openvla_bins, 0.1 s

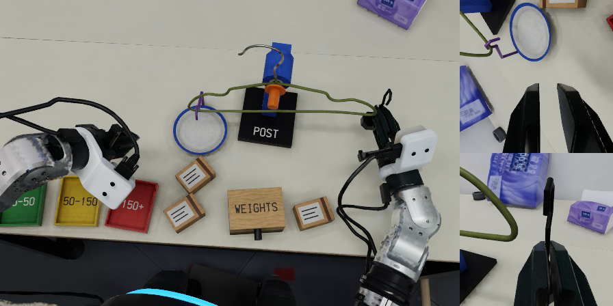R 240 -66 658, -18 -92 36, 98 -17 7, 4. L -154 -17 639, 49 -12 87, -59 69 43, 15. Camera 712, 0 -35 -94

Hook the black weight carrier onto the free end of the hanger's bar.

121 128 129 128 128 128 0 128 128 128 128 128 128 49
